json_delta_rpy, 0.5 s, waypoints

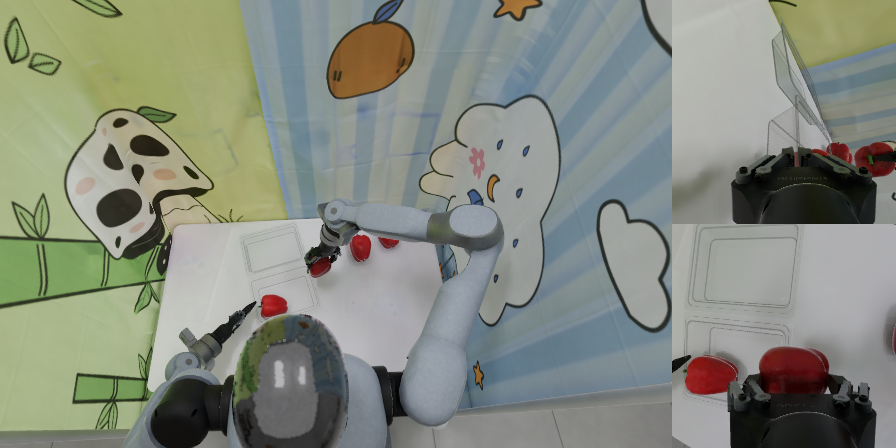R 426 -21 143, -8 24 -97, 31 -92 -25, 76. L 334 208 56, 74 -58 -34, 11 -41 91, 7. Camera -44 -47 1294, 48 -3 -88, -5 -100 0

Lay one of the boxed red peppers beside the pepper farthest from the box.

{"right": {"position": {"x": 37.1, "y": -211.2, "z": -2.1}, "rotation": {"roll": -2.4, "pitch": -0.8, "yaw": 1.1}, "grip": 0.49}, "left": {"position": {"x": -0.2, "y": 0.1, "z": -0.2}, "grip": 0.00}}
